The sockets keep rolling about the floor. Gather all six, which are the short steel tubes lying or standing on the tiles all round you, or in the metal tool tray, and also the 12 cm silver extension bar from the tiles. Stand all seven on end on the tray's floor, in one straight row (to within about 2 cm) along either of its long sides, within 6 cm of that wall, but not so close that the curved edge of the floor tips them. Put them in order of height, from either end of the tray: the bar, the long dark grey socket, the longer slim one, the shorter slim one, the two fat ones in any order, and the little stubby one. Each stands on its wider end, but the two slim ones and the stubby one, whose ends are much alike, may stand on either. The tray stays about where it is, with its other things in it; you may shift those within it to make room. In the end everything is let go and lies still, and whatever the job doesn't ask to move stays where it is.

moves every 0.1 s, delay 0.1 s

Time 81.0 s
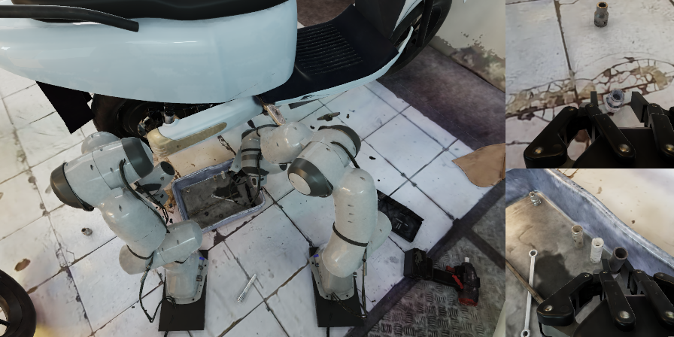C562 R471791401434571525536500593022e547652337 L358793350433569473463500593049e415640323

R496512505 L492520505
R495513505 L492520504
R495512505 L493519505
R495511505 L494517505
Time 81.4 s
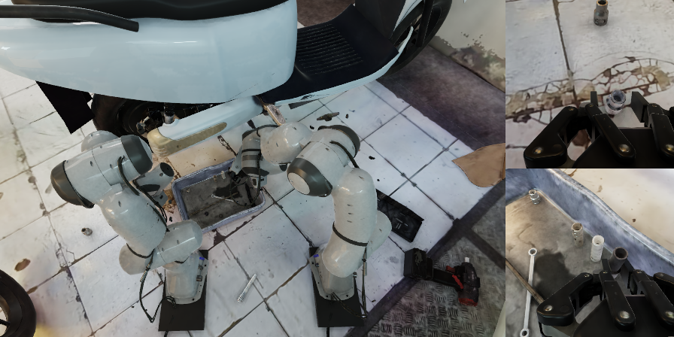C562 R471792400434571525536500593022e547653337 L356795349433569473463500593049e414641325

R495510506 L496515505
R495509506 L496513505
R496508506 L497512505
R497506504 L497511505
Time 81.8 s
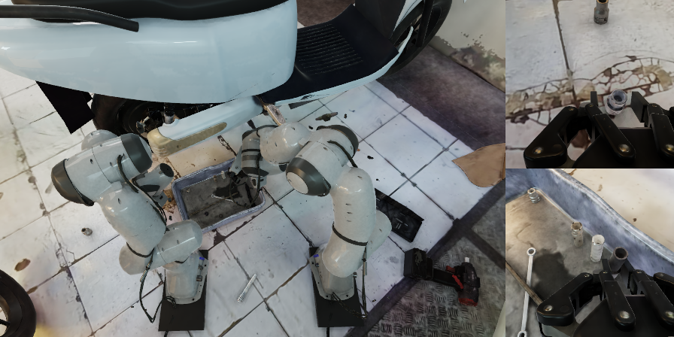C562 R470793401433570525535500594022e546653338 L356796350433570473463500593049e413642327

R499506502 L497510504
R501506499 L497508502
R502506498 L499505501
R502506498 L500502501
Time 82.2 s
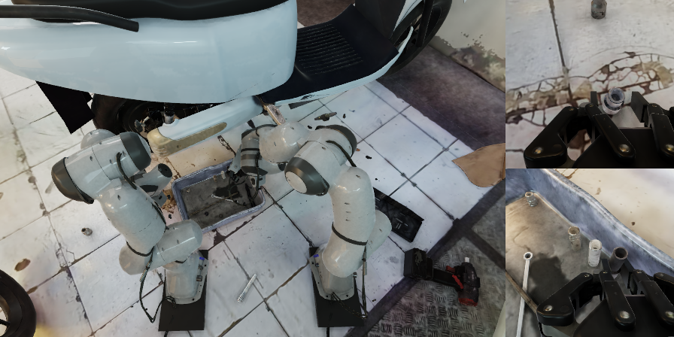C562 R469793402433569526535500594022e546654338 L355799350435571474463500593049e411643329

R502506498
R502506498 L501498501
R502506498 L501497500
R502506498 L501497500
R502506498 L501497500
R502506498 L501497500
R503506498 L501497500
R503506498 L501497500
R503506498 L501497500
R503506498 L501497500
R503506498 L501498500
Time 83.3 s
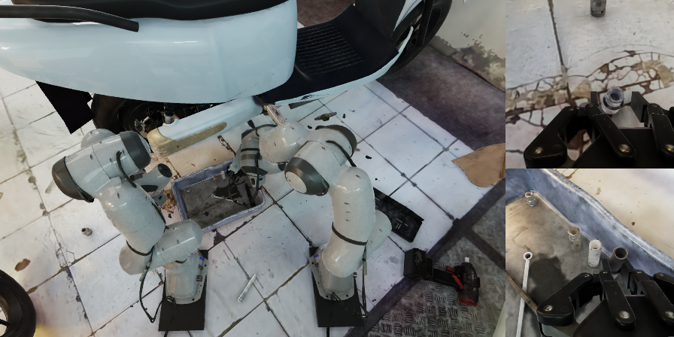C562 R469793402433569526535499594022e546654338 L355799351435571474463500593049e411644329

R503506498 L501498499
R503506498 L501499498
R503506498 L502499498
R503506498 L502500498
